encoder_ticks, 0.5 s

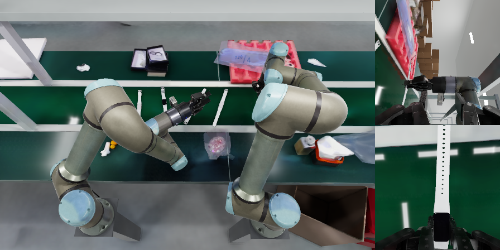R joints 73 -65 96 -122 -91 -10, 630 -422 91, 0 -1 -100, 9 100 0, 23. L joints 34 -49 118 -249 -89 91, 497 -117 231, 58 -82 0, 0 0 100, 44. Camera -161 -36 1083, 51 1 -86, 1 -100 -1
2884,1311,3140,658,1015,1933,23,2433,1487,3390,-780,1035,3078,44

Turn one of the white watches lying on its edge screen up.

2884,1380,3177,560,1019,1870,0,2518,1461,3473,-836,950,3080,44
